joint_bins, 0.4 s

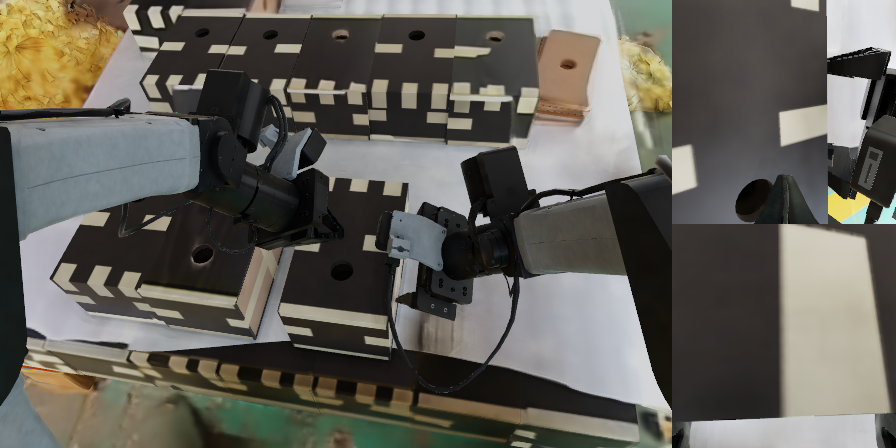R joints 24 132 75 -3 -33 -64, 409 52 62, 17 66 -73, 97 3 25, 90. L joints 0 106 64 -29 32 -12, 388 139 160, 28 -52 -80, 1 -84 55, 0. Camera 59 3 659, 55 22 -81, 22 -97 -11

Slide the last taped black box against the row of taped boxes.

139 133 137 130 135 138 235 129 126 129 125 128 129 0
